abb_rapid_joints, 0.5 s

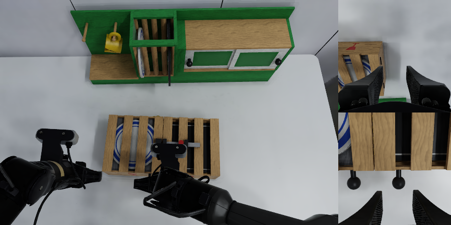R joints 62 104 -71 -13 59 73, 199 -8 117, 15 -1 -99, -9 -100 0, 31. L joints -25 74 -47 3 56 -20, 229 217 171, 18 -3 -98, 11 99 -1, 35. Camera 137 -3 799, 35 -1 -94, -5 -100 0
T_ROB_R: MoveAbsJ [62.1,104.2,-71.1,-12.6,58.6,72.9], vmax, fine, tool0;
T_ROB_R: g_MoveTo 31.0;
T_ROB_L: MoveAbsJ [-24.8,74.4,-46.6,3.3,55.6,-19.6], vmax, fine, tool0;
T_ROB_L: g_MoveTo 35.3;

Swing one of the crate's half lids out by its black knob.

T_ROB_R: MoveAbsJ [61.2,108.5,-66.6,-14.7,49.4,75.1], vmax, fine, tool0;
T_ROB_R: g_MoveTo 30.2;
T_ROB_L: g_MoveTo 34.5;
